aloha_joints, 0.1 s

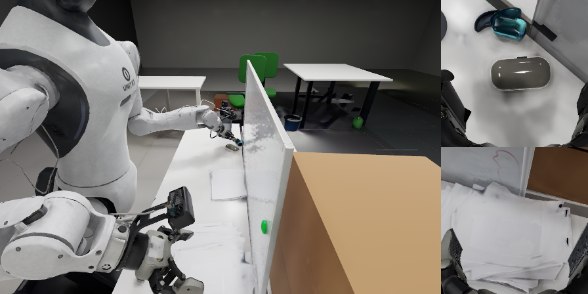R joints -119 -60 122 -134 -46 -15 50, 363 -348 252, 80 21 -56, 27 -96 3, 120. L joints 84 -81 -109 -90 79 22 -48, 426 520 80, 52 46 -72, 66 -75 0, 120. Camera 418 -589 646, -4 87 -49, 100 5 0
[1.466, -1.412, -1.901, -1.577, 1.384, 0.389, -0.833, 1.00, -2.075, -1.050, 2.136, -2.343, -0.804, -0.261, 0.869, 1.00]

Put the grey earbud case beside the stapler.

[1.439, -1.422, -1.896, -1.543, 1.401, 0.423, -0.828, 1.00, -2.075, -1.050, 2.136, -2.343, -0.804, -0.261, 0.869, 1.00]
